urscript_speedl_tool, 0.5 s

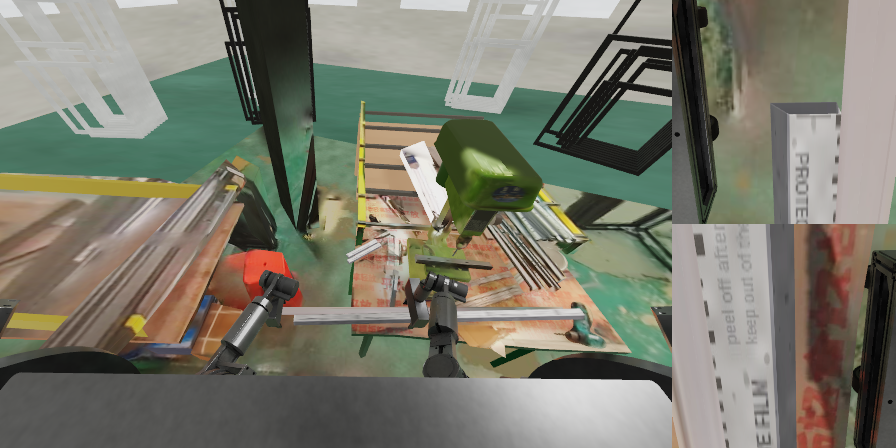R 321 980 381, 0 100 0, -1 0 -100, 96. L -224 981 382, 0 100 0, 1 0 100, 96. Base. Camera 1094, 1 73 68, 100 -1 0

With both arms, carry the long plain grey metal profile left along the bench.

speedl(in_tool([0.000, 0.000, 0.000, 0.00, 0.00, 0.00]), a=5) # right
rq_move(0) # right
speedl(in_tool([0.000, 0.000, 0.000, 0.00, 0.00, 0.00]), a=5) # left
rq_move(0) # left
set_base([0.044, 0.023, 0.005])
